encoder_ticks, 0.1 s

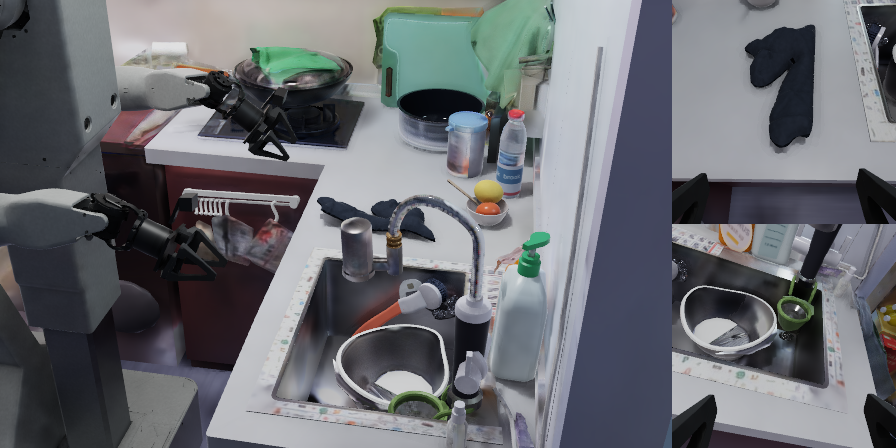R joints 31 -13 1 126 5 -27 -1, 442 -254 380, 93 -1 -38, 10 -95 29, 89. L joints -25 22 -4 -128 32 46 -26, 448 257 378, 79 4 -62, 2 -100 -4, 89. Torso joints -192. Base. Camera 884 -1416 1187, -16 85 -51, 98 19 0
2406,1897,2057,3481,2109,1737,2033,89,1769,2302,2000,589,2415,2576,1756,89,-192,0,0,2048

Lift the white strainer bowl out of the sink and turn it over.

2406,1897,2057,3481,2109,1737,2033,89,1769,2302,2000,589,2415,2576,1756,89,-192,10,1,2048
